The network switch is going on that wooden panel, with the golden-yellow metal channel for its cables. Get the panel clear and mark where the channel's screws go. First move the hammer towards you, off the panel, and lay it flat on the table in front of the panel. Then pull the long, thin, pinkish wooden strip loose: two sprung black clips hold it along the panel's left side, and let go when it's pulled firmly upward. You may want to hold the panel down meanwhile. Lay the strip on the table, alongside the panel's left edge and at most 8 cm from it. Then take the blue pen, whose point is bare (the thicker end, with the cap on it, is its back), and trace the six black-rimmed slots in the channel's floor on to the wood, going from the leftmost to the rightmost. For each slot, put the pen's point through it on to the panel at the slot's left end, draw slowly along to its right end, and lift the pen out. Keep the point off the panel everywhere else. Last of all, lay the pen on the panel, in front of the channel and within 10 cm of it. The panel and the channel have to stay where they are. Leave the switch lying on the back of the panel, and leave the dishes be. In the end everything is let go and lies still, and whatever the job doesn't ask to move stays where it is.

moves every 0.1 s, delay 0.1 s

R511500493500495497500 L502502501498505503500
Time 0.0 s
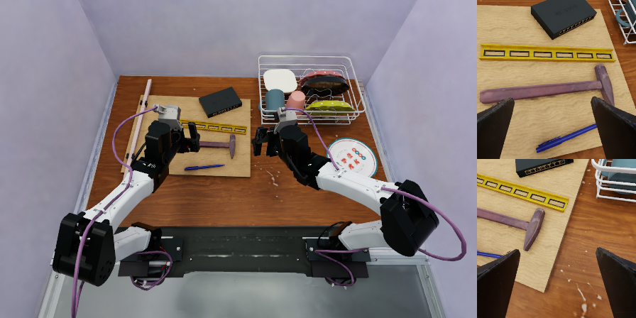C560 R528692380463537585593517532086 L463692384521534592597483484086

R522501485501491495500 L505504503496509507500
R534500477501486492500 L508505505494515511500
R540496474503483491500 L511501507493520514500
R538495472503479490500 L514495510493525517493
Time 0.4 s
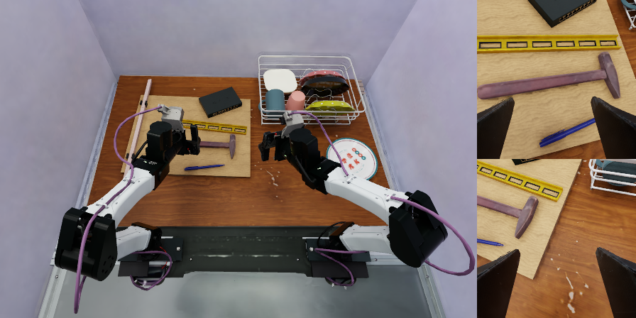C560 R536693376460539583591514538086 L464697384525542587597488479086

R536501469502477488500 L516495509493529519493
R532507468501476487500 L517500508491532521492
R529509467500476487500 L517505505489534522500
R516510474499481490500 L516507503488535523494
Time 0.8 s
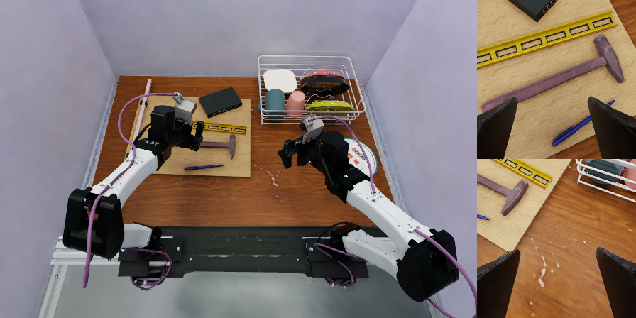C560 R550690370451539578586504551086 L468697388536555575590501456078

R504509481498486494500 L515507502487535523500
R495509487498490496500 L515508500487536523494
R495508492498493498500 L515508498486536522500
R497505495499495499500 L517509495485536522495
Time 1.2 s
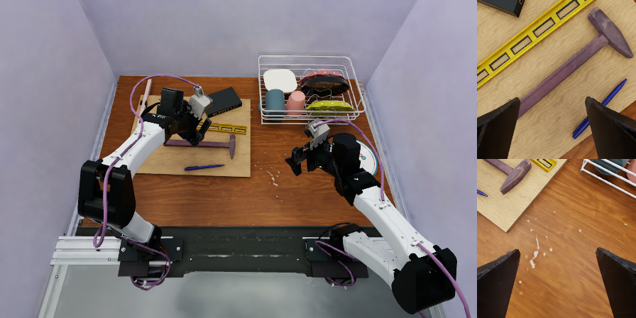C560 R554691366446543573580500560086 L471700392541573555572511432071

R497504497500496499500 L518509493485537522500
R498503498 L517509492484537522494
R499502499 L514509491484536522500
L511510490484534522494
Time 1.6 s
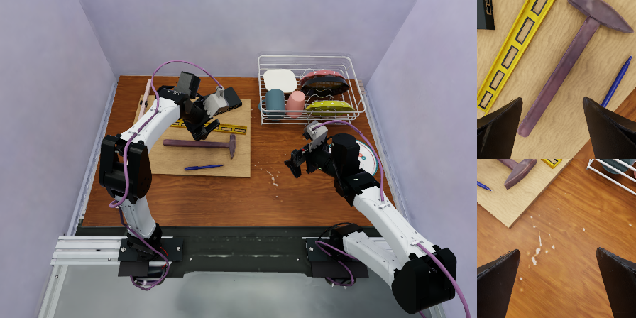C560 R553692365444543570578499563086 L476703395538587532545513411066

L508511489485532522500
L505514488486529520500
L502515488487525518500
L499516487489520515500
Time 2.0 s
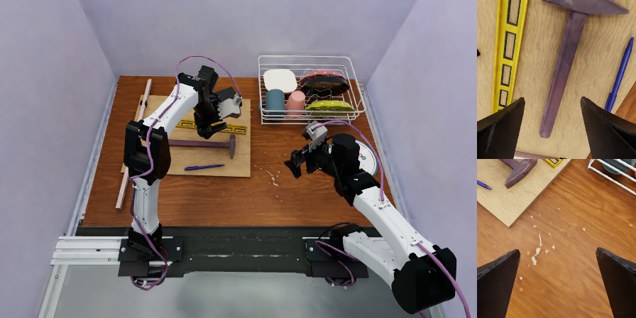C560 R553692365443543570577499563086 L481708397527595511516507402062

L499515488491516512500
L499514489494512508500
L500513492496508505500
L501507494498506502500
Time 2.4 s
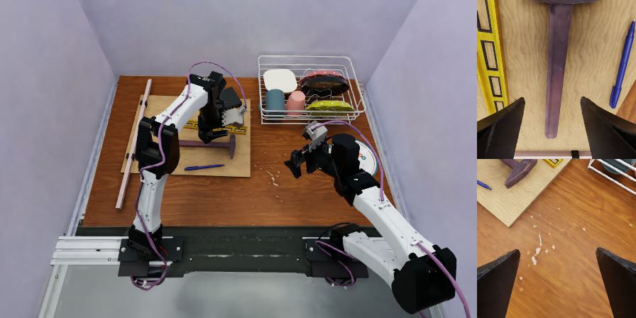C560 R553692365443543570577499563086 L480714395518598501503501400062

L501505494498504502500
L502504494498504501500
L502502495498503501500
L503502495498503501500
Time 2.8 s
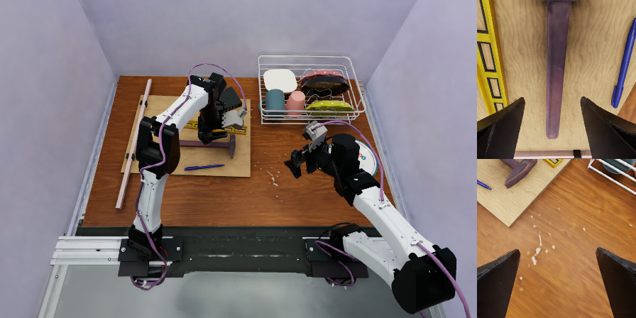C560 R553692365443543570577499563086 L480715395517599501502500400062

L503502495498503501500
L502502495498503501500
L502502495498502501500
L500502496
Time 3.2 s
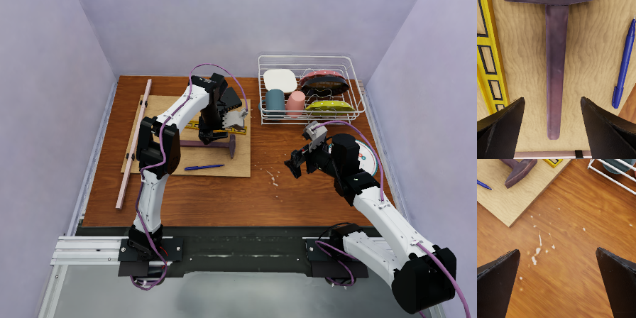C560 R553692365443543570577499563086 L481715395517599500499500400062

L499501496
L498500497
L499499498
hold
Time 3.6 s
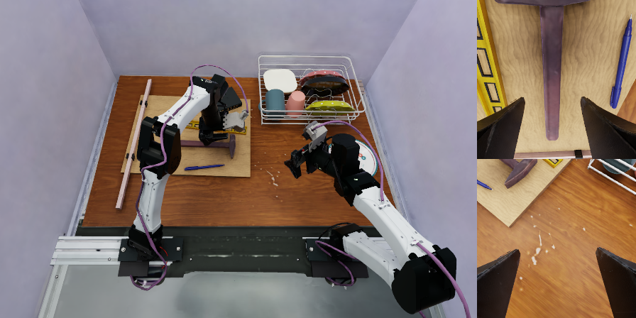C560 R553692365443543570577499563086 L481716394516599499499499400062

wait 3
L500505501
L501510502500501499500
L501518502
L502523504
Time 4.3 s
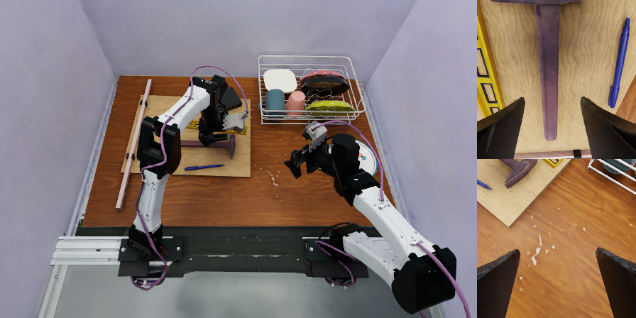C560 R553692365443543570577499563086 L480716393516599497498497400062

L503525505502501499500
L504525507
L504521507503501498500
L504517508503501498500
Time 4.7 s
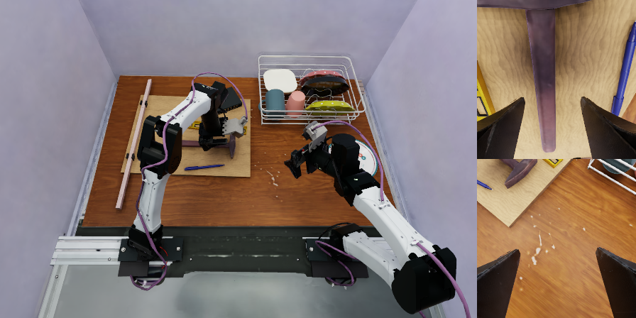C560 R553692365443543570577499563086 L480723392515599496498496400062

L504511508503501498500
L504507507
L503505505
L502505504
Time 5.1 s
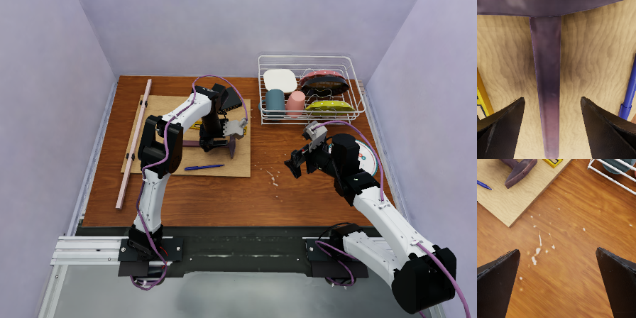C560 R553692365443543570577499563086 L480725393516599497497497400062

L502505503
L502504504
L502503503
L501502502
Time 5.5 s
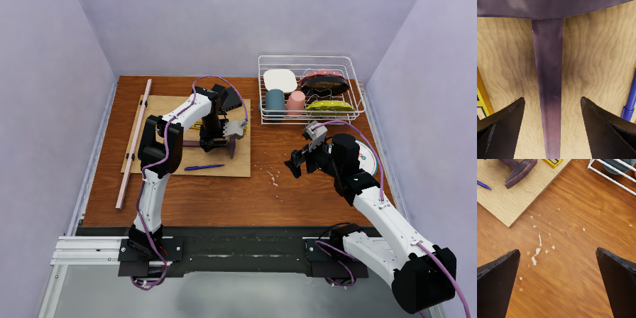C560 R553692365443543570577499563086 L481726394516599498497498400062

L501502501
hold
hold
hold
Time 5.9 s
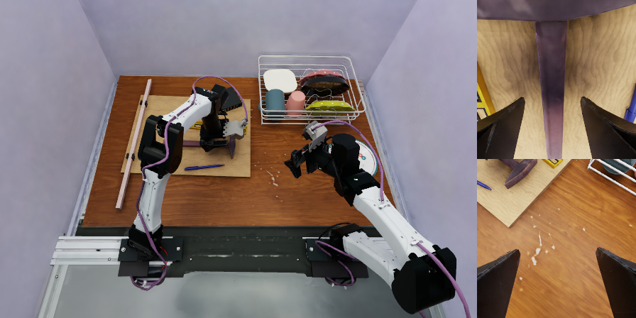C560 R553692365443543570577499563086 L481727394516599499497499400062

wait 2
L500499500499500500460
L500499500500500500460
L500499500500500500460
L500497501500500500475
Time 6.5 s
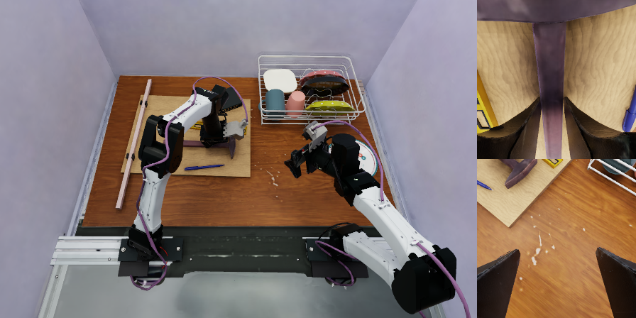C560 R553692365443543570577499563086 L481727394516599498497498400024

L500497501500500500476
L500497501500500500476
L501488500
L500479499
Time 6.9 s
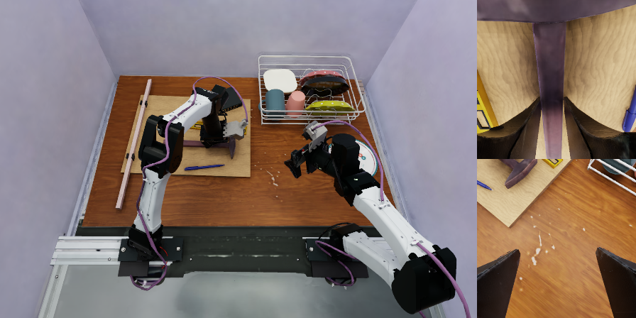C560 R553692365443543570577499563086 L481727394516599498497498400024

L500469494
L500460490
L499454477
L500445467503499499490
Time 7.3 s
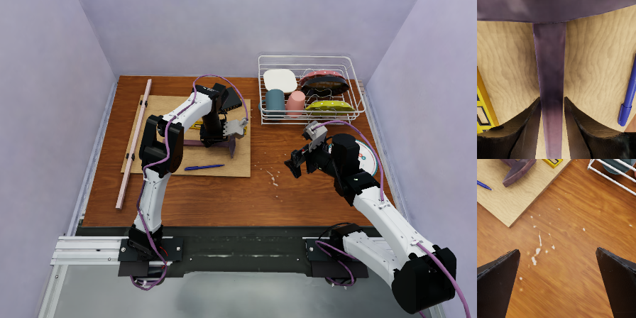C560 R553692365443543570577499563086 L481725393515599495497495400024

L501442451505499498490
L499445437505498498490
L497460424503497499490
L497476421503496499490
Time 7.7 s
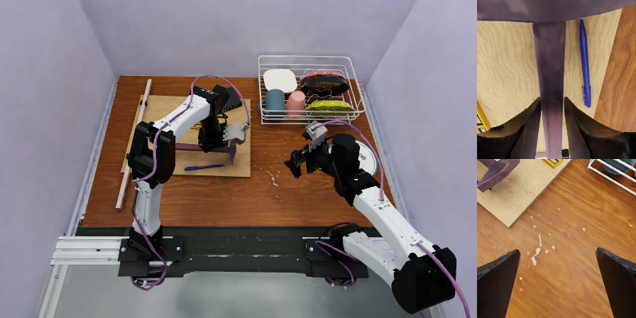C560 R553692365443543570577499563086 L481714379515599495494496400024

L497493423503495499490
L499503430504494498490
L501511445506493497490
L502517456507493497490
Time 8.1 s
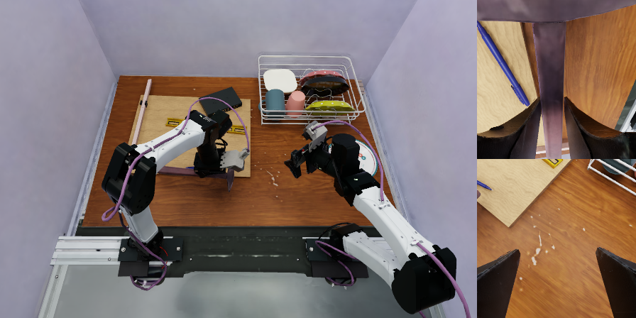C560 R553692365443543570577499563086 L479714352513599492492493401024

L503521471507493497490
L503523481507493497490
L504521494507493497490
L504518502508494497490
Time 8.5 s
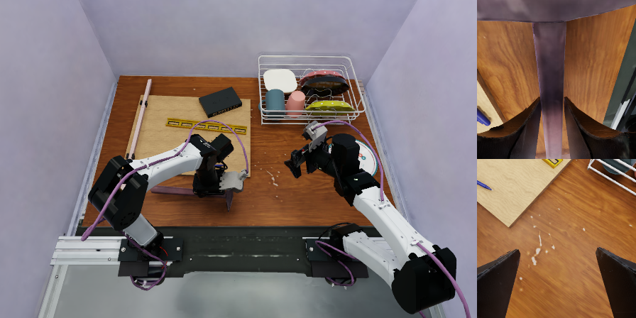C560 R553692365443543570577499563086 L479722339513599492494492400024

L504513507508495497490
L504510508507496497490
L502508507506497498490
L501507505505497499490
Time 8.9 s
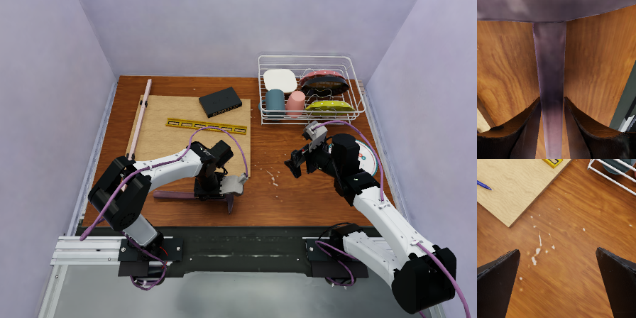C560 R553692365443543570577499563086 L480727339516599495496495400024

L499505504504497500490
L498503503503497501490
L498502503503497501490
L498501502503497501490
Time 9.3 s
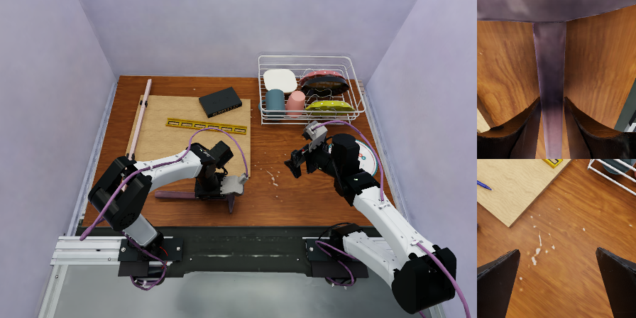C560 R553692365443543570577499563086 L481728340517598496496497400024

L497501502503497501490
L497501502503497501490
L497501502503497501490
L498499501502498501490
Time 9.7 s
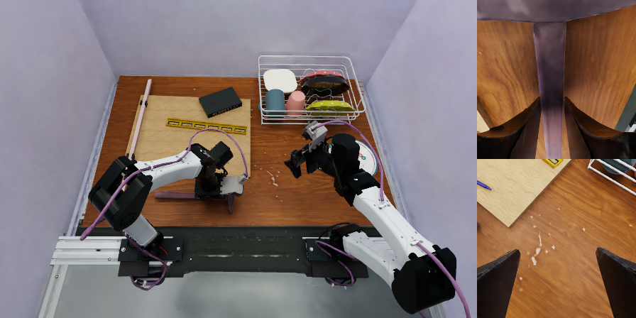C560 R553692365443543570577499563086 L480729340516599497497497400024

L500498502
L501497501
L501497501
L501497501
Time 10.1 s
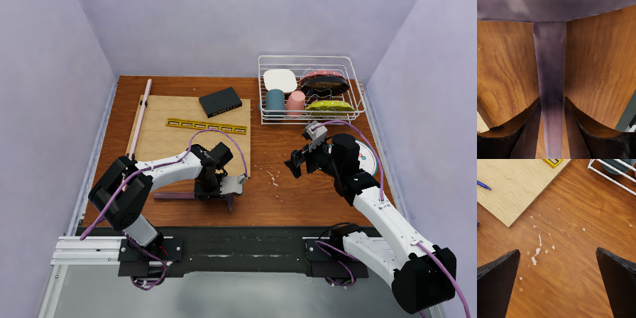C560 R553692365443543570577499563086 L480729340515599498499498400024

L502497501
L501497501
L501498501
L501498501
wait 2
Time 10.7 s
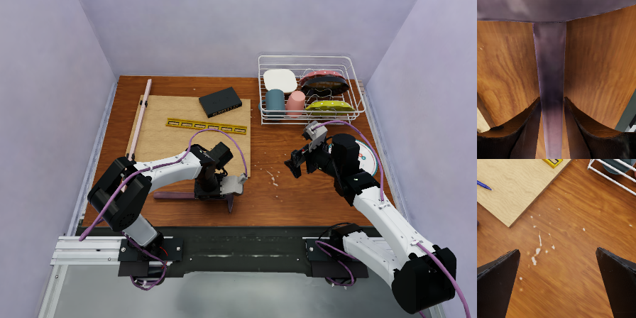C560 R553692365443543570577499563086 L480729340515599499499499400024

hold
L501499500500500499520
L501499500500500499520
L501499500500500499519
hold
L500503499
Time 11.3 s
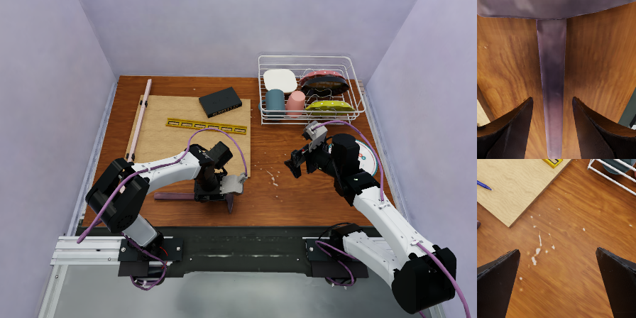C560 R553692365443543570577499563086 L480728340517599500499500400043

L500503499
L500503499
L500492499
R500500500499498500500 L499481499
R496500500499497500500 L496470503499498500500
R491501500499495499500 L492464506500495500500
R480500501499493499500 L481462512500490500500
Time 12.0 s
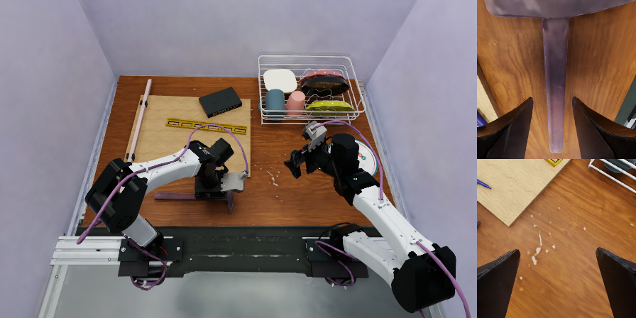C560 R553693365443545569577500563086 L481723342517599500499501400043

R471498502500492499500 L472463518500485500500
R455496505502491500485 L461470527499478499500
R446490510504492500485 L456476532500474499500
R435487515505494502479 L450484538500469498500
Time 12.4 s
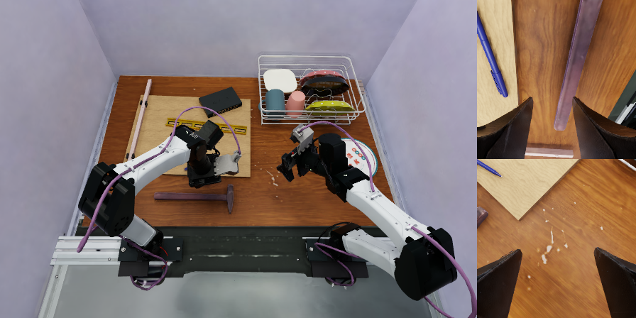C560 R544699363439551561571501570077 L474713350519598506515503401043

R428486518506496502488 L449489542501466497500
R423487520506497503481 L448493547501464496500
R421487520506498504488 L449497550501463496500
R420486521506498505482 L450499552501463495500
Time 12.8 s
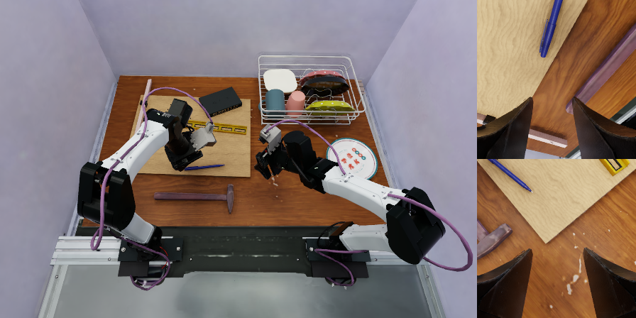C560 R522703364435554553563500578053 L457708364517597515549505413043

R419486521505498505489 L452498554503463495500
R417487519505497505481 L452496557505462495500
R417488518504497504488 L451496558505461494500
R418491515503497504481 L450496559505461494500
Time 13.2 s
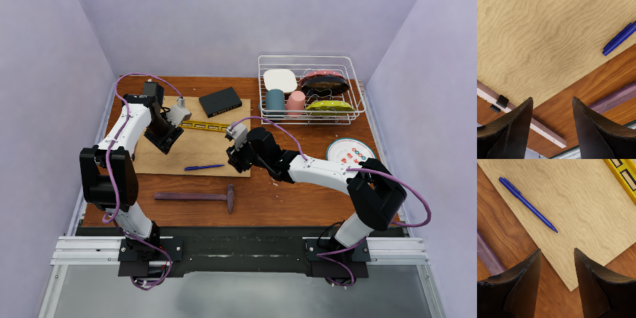C560 R498705368432553550558499581032 L441707379513596523577504437043

R418492513502496503489 L448497558505460495500
R422496512501496502483 L451501555505463495500
R426501511500496501490 L452504551504465496500
R434507511500497500486 L456510545503470497500
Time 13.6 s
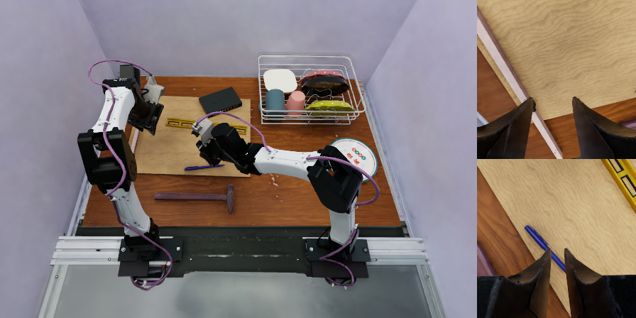C560 R471706372427550547553499585010 L425706397508595531595502469043

R441512511499497499494 L458514541502473498500
R448516512 L465519532501480499500
R453517513 L469520527501484499500
R462516512 L475521520501490500500
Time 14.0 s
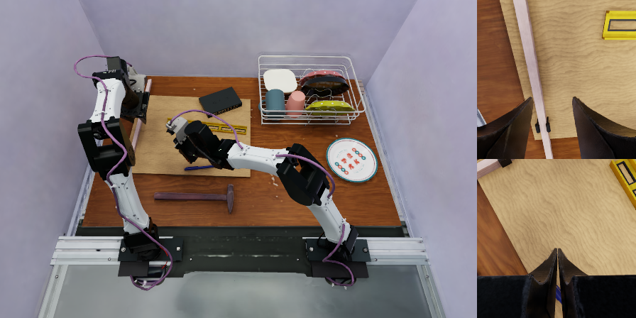C560 R452712377425550544550499586000 L414710409503594534600500491043

R469515511 L478520518501493501500
R476512509 L483514513502495501500
R478509509 L487508511502496501500
R485503504 L490503508503497502500
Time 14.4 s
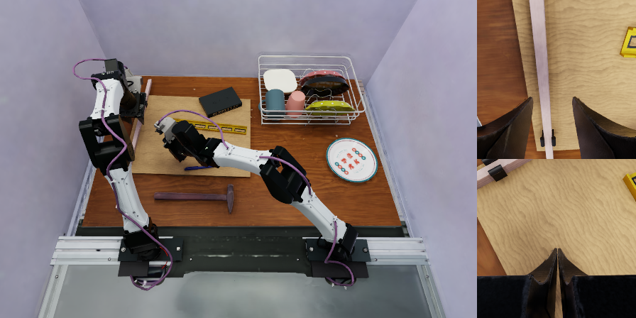C560 R442719381426551544550499587000 L410715411502594533600499496043

R491498500 L490501508503497502500
R496495497 L490502507502497501500
R495491497 L491503506502497501500
R495490498 L491503506502497501500
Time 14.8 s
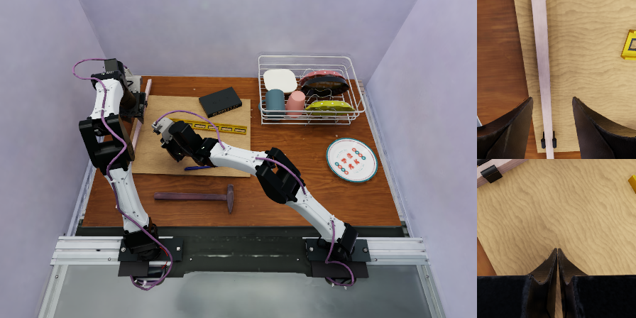C560 R441722382426552543550499586000 L410715412502594534600499497043

R495490498 L494503503
R495492498 L497503501
R497496498 L500502500
L501502499
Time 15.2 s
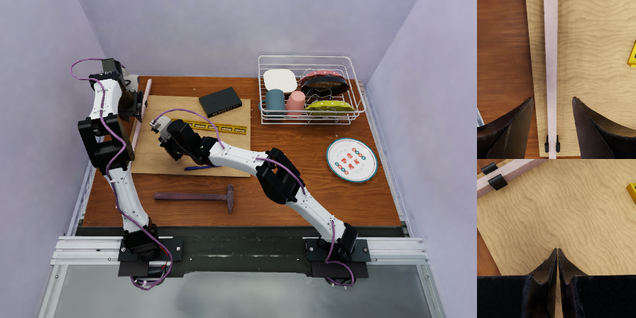C560 R439719382426551544550499586000 L408715414500593536600500499043

R501504500 L501502498
R502504501 L501502498
R501502501 L501502498
L501502498
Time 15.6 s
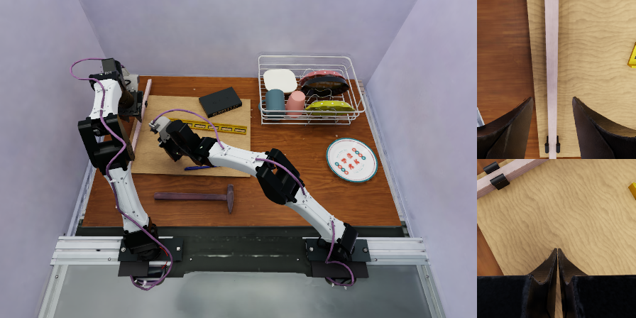C560 R439719382426551544550499586000 L407715414500593536600500499043

L501502498
L501502498
L501502498
L501502498
L501502498
L501502498
L501502499
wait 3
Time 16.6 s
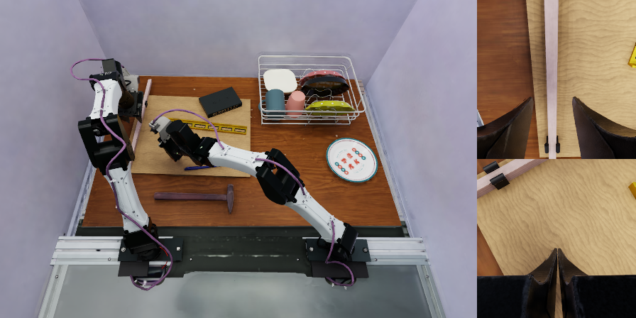C560 R439719382426551544550499586000 L408716414500593536600500499043

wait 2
R500504500 L500505499
R500507500 L499511499
R500513500 L499518500
R500518500 L498519502501501501500
R501524499 L497518505
R502527499 L497516506503501501500
